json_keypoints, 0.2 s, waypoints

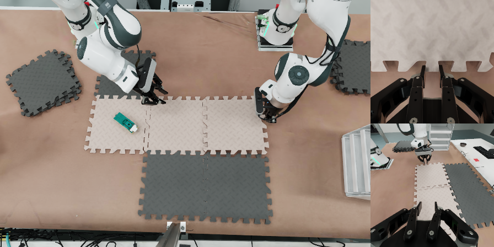R 477 -59 212, 10 64 -76, 99 -16 0, 42. L 485 416 35, 4 1 -100, -100 0 -4, 25. Camera 872 45 1041, -32 -2 -95, -2 100 -1
{"right": {"points": [465.0, -136.0, 303.8, 446.5, -54.4, 212.4, 507.8, -64.2, 212.3]}, "left": {"points": [479.9, 414.9, 154.6, 462.7, 416.4, 33.8, 507.9, 416.4, 35.8]}}

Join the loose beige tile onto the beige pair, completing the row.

{"right": {"points": [464.9, -135.9, 303.6, 446.4, -54.2, 212.2, 507.8, -64.0, 212.2]}, "left": {"points": [483.9, 415.0, 148.6, 478.5, 417.6, 28.3, 498.5, 417.5, 29.1]}}
